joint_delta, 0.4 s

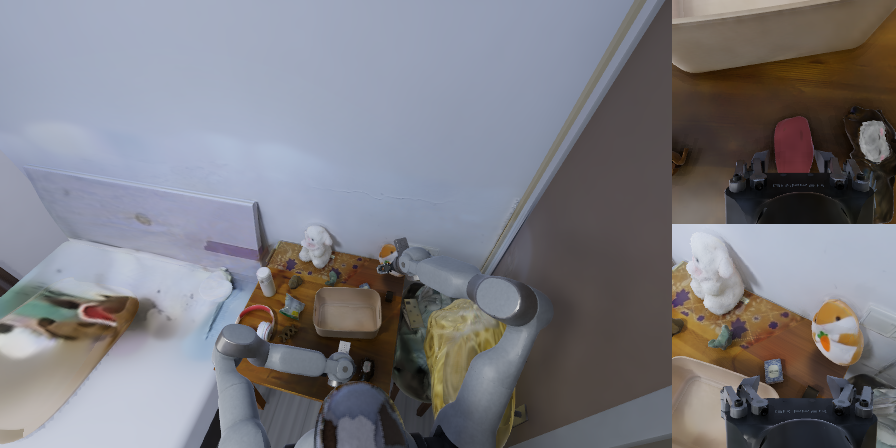R joints -110 -66 51 91 151 -23 10, 647 -220 317, 53 11 -84, 19 -98 -1, 80. L joints -6 -67 86 -107 -133 2 -63, 373 -18 15, 32 -10 -94, -30 -95 0, 55. Camera -63 31 1343, 69 -4 -72, -8 -100 -2

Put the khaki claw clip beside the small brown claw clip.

R500500500500500500500501 L477516489460482501477502
